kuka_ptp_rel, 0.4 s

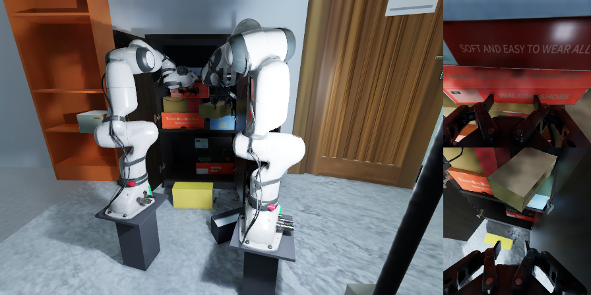R joints -1 -18 32 -128 11 144 -4, 507 26 733, 47 24 -85, 48 -88 2, 57. L joints 37 7 -34 -108 76 166 -77, 765 343 784, 85 26 -46, 28 -96 -2, 88. Camera -730 -333 921, 91 26 -33, 27 -96 1

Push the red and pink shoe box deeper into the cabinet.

R: GRIP(56.1)
L: PTP_REL {A1 0.07, A2 0.23, A3 -0.10, A4 0.20, A5 0.18, A6 -0.03, A7 -0.20}
L: GRIP(87.5)
